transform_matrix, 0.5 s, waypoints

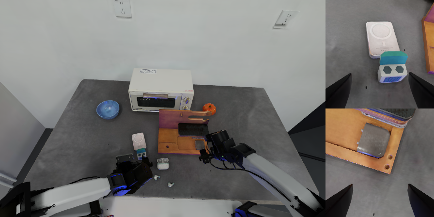R 262 -202 89, 43 6 -90, 29 -95 8, 64. L 224 158 83, 80 4 -60, 15 -98 13, 66. Camera -70 46 812, 64 -1 -77, 2 -100 3
right matrix: 0.853 0.293 0.431 0.262 0.298 -0.953 0.057 -0.202 0.427 0.080 -0.900 0.089; gripper: 0.064
left matrix: 0.584 0.154 0.797 0.224 0.198 -0.979 0.044 0.158 0.787 0.132 -0.602 0.083; gripper: 0.066

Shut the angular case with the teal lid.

right matrix: 0.790 0.533 0.302 0.234 0.520 -0.844 0.130 -0.206 0.324 0.054 -0.944 0.102
left matrix: 0.681 0.194 0.706 0.223 0.141 -0.981 0.133 0.127 0.719 0.009 -0.695 0.052
